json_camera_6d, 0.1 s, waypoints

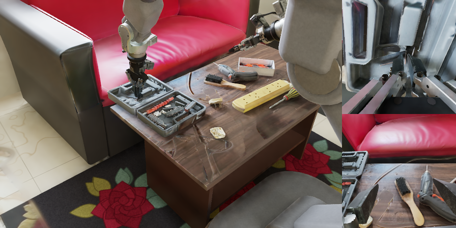R 249 -255 1210, -60 14 79, 67 -45 59, 88. L -133 -70 1254, -6 73 68, 79 45 -42, 10. Camera 705, 0 -80 -59
{"right": {"position": [0.249, -0.255, 1.210], "rotation": [-0.433, -0.884, -0.176, 0.674, -0.447, 0.587], "gripper": 0.088}, "left": {"position": [-0.133, -0.070, 1.254], "rotation": [0.614, -0.508, 0.604, 0.787, 0.451, -0.421], "gripper": 0.010}}

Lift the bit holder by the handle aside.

{"right": {"position": [0.249, -0.255, 1.210], "rotation": [-0.433, -0.884, -0.176, 0.674, -0.447, 0.587], "gripper": 0.088}, "left": {"position": [-0.132, -0.077, 1.248], "rotation": [0.618, -0.503, 0.604, 0.783, 0.457, -0.422], "gripper": 0.010}}
